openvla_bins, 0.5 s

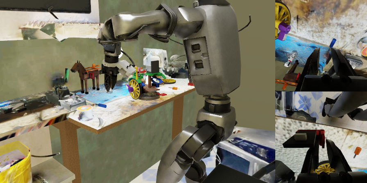R 274 -54 1134, 4 97 23, -52 21 -83, 15. L -102 -14 836, -9 90 42, -41 35 -84, 25. Camera 302, 0 -96 -29

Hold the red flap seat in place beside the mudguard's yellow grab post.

128 128 128 129 128 127 46 121 137 124 129 140 145 82
